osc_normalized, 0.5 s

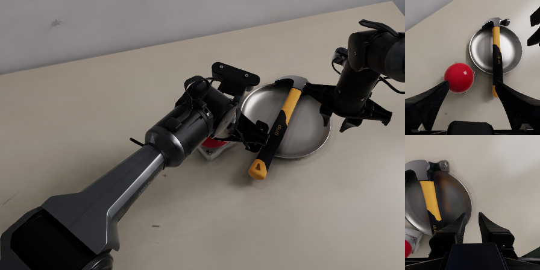R 361 -374 69, 5 -7 -100, -66 -75 2, 27. L 385 -150 102, 38 -30 -88, -65 -76 -2, 99. Camera 14 -4 710, 51 -13 -85, -25 -97 0

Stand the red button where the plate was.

[-0.084, -0.040, -0.009, 0.001, -0.001, 0.005, 1.00, 0.078, 0.129, -0.016, 0.036, 0.036, -0.004, -1.00]
